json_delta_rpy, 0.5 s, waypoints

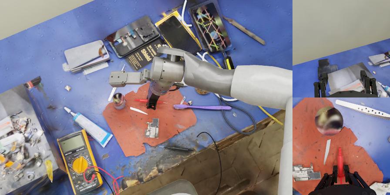R 437 -151 28, 8 15 -99, 86 -50 0, 14. L 470 322 301, 92 -28 -28, -29 -96 3, 72. Camera 112 10 1118, 29 -14 -95, -42 -91 0

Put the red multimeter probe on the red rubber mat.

{"right": {"position": {"x": 0.0, "y": 2.5, "z": -10.0}, "rotation": {"roll": 0.2, "pitch": 0.1, "yaw": 0.1}, "grip": 0.00}}
